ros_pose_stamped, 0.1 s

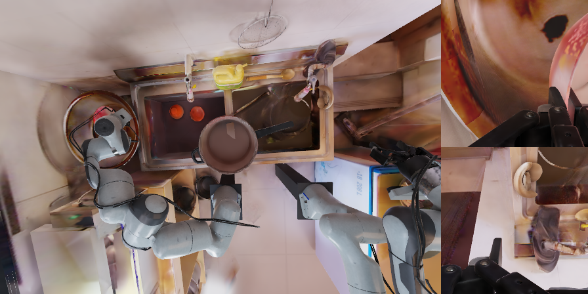R 351 -324 671, 47 1 -88, 1 100 2, 88. L 493 866 365, 11 44 -89, 16 88 45, 7. Camera 436 202 1314, -12 8 -99, -5 -100 -8
right_pose: {position: {x: 0.3508, y: -0.3239, z: 0.6709}, orientation: {x: 0.005, y: 0.970, z: 0.008, w: 0.241}}
right_gripper: {position: 0.0876}
left_pose: {position: {x: 0.4926, y: 0.8664, z: 0.3654}, orientation: {x: 0.092, y: 0.968, z: 0.231, w: 0.035}}
left_gripper: {position: 0.0071}

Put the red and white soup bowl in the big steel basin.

left_pose: {position: {x: 0.5001, y: 0.9062, z: 0.3402}, orientation: {x: 0.143, y: 0.956, z: 0.253, w: 0.048}}
left_gripper: {position: 0.0001}
